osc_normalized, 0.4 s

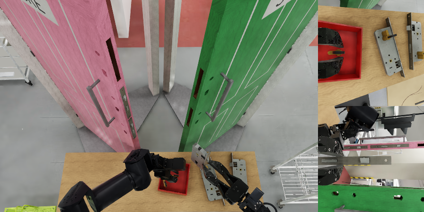R 371 -188 182, 76 65 -8, 65 -76 0, 20. L 383 -89 -86, -8 -46 -88, -99 16 0, 25. Camera 149 -3 1148, 44 -1 -90, -4 -100 0

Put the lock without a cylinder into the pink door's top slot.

[0.000, 0.000, 0.000, 0.000, 0.000, 0.000, 1.00, 0.019, 0.076, 0.446, -0.049, -0.012, 0.046, 0.46]
